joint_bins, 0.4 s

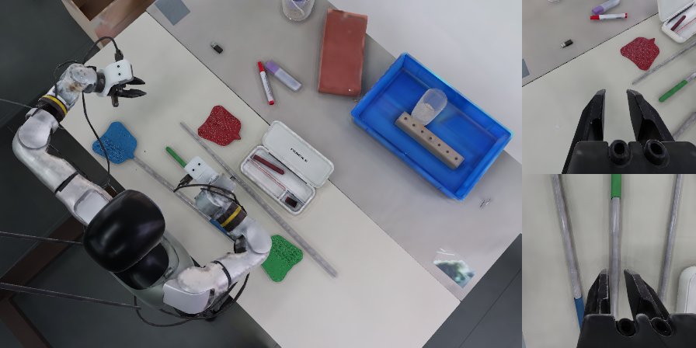R joints -64 -19 59 -18 13 90 48, 220 20 40, 0 24 -97, 100 -5 -1, 16. L joints -7 104 -24 14 -76 4 -51, 287 307 151, 60 -45 -66, -61 -79 0, 22. Camera 65 -269 1431, 19 16 -97, 65 -76 1

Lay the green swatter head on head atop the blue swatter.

112 130 133 140 167 132 103 54 127 127 128 134 123 131 128 74
